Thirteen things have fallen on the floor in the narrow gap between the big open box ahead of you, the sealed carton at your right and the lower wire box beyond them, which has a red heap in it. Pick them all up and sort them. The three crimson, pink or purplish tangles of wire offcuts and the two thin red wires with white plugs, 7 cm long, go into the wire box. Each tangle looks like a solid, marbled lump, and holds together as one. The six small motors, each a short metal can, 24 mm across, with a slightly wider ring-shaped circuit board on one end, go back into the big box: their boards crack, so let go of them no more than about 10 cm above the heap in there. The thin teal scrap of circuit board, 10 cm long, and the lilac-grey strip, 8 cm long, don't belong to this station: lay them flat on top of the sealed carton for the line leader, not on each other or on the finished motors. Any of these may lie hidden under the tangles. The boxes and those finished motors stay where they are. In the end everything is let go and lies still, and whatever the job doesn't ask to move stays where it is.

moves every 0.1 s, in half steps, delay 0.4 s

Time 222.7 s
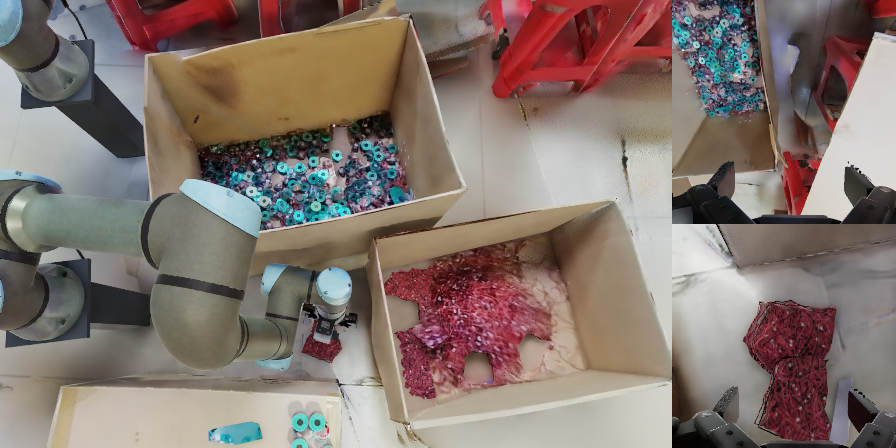C576 R493813259494597477403500526088 L431623424548587503492501600088

R493534495
R493534495
R497524495
R499522494
R499524494
R497528492
R499526494
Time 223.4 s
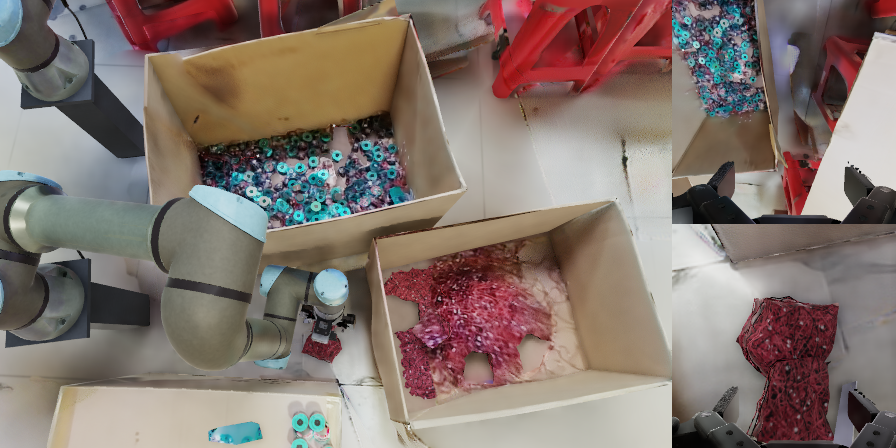C576 R492819258495597476403501526088 L431623424548587503492501600088

R499516494
R501514496
R499514496
R499516496
R499512496
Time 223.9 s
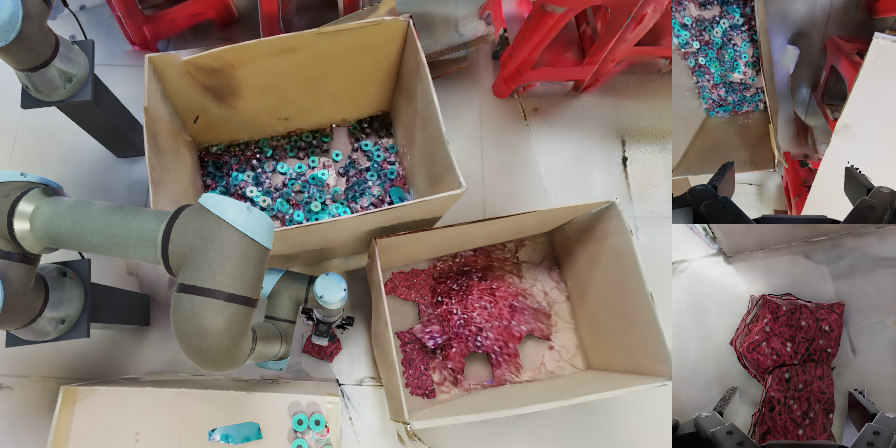C576 R492824257495597476403501526088 L431623424548587503492501600088

R501510496
R500506498500500498460
R500502498500500498460
R498500500500500498460
hold
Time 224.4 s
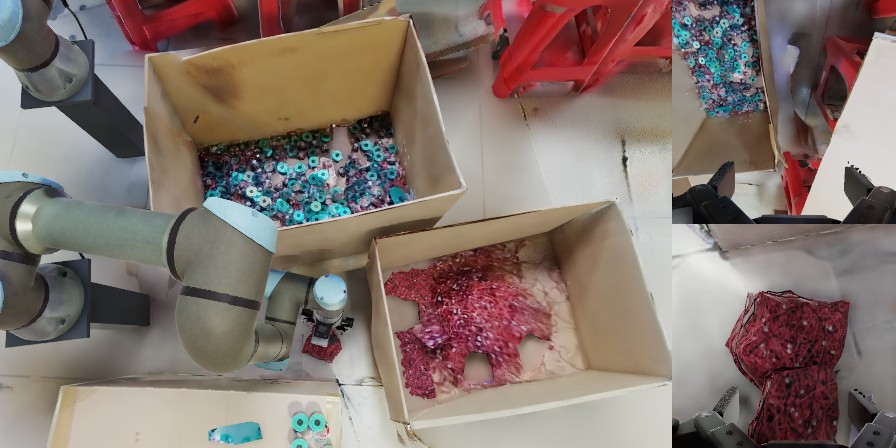C576 R491827256495597476403501526088 L431623424548587503492501600088

R500500500500500500507
R500500502500500500514
R498492502500500500516
R495484503500500500509
R495486503
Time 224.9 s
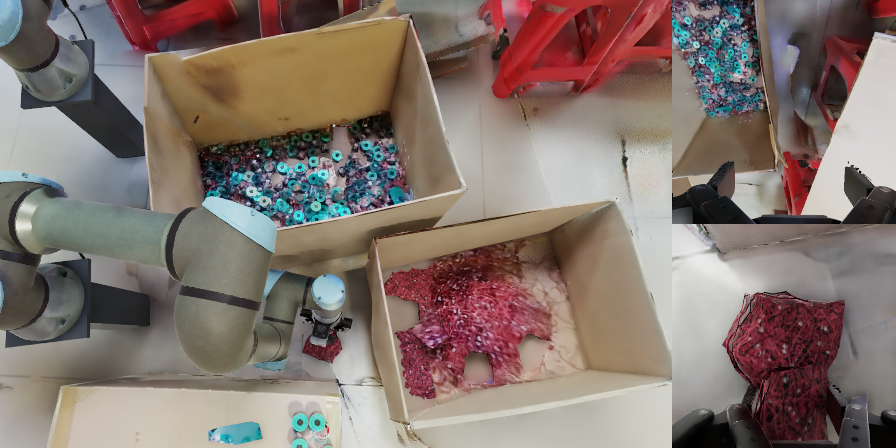C576 R491826257495597477403501525057 L431623424548587503492501600088

R502490500
hold
hold
hold
hold
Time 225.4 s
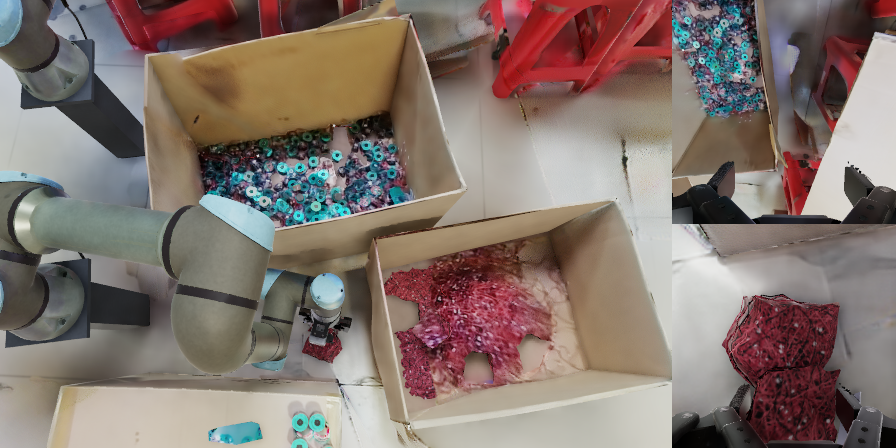C576 R490824257495597477403501525072 L431623424548587503492501600088

hold
R500502500
R500504500
R500506498
R498508498
R496508497
R496508499
R498508500
R498508500
R498506498
R496506497
